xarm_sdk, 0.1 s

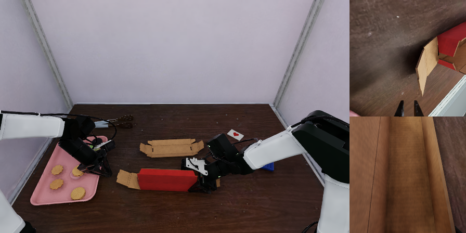R 243 -63 13, 3 71 -70, 100 -5 0, 62. L 252 237 55, -13 -57 -81, -23 -78 58, 12. Camera -161 -2 665, 77 0 -64, 0 -100 0
right.set_servo_cartesian([243.1, -63.0, 13.5, -179.9, -45.4, 87.0])
right.set_gripper_position(561)
left.set_servo_cartesian([252.0, 236.5, 55.3, 144.2, -1.7, -15.4])
left.set_gripper_position(109)

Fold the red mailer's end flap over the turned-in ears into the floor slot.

right.set_servo_cartesian([241.8, -64.7, 11.6, -180.3, -44.6, 87.1])
right.set_gripper_position(536)
left.set_servo_cartesian([246.9, 238.7, 38.9, 141.9, 7.0, -7.0])
left.set_gripper_position(105)
